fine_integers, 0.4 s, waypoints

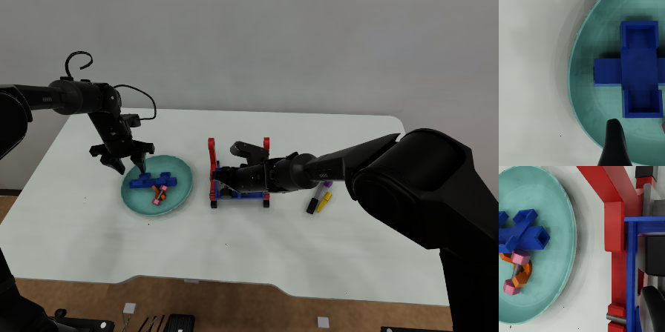R 364 68 82, 36 55 -75, 18 -83 -53, 10. L 383 316 96, -10 -1 -99, 12 -99 0, 47. Camera 10 -9 658, 58 3 -82, 6 -100 0
36424,6774,8240,-24948,-938,-5454,982,38317,31587,9643,31291,1862,-1593,4670

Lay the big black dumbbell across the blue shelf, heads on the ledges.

36914,6404,7258,-25274,-682,-5051,0,38339,31586,9643,31285,1843,-1586,4658
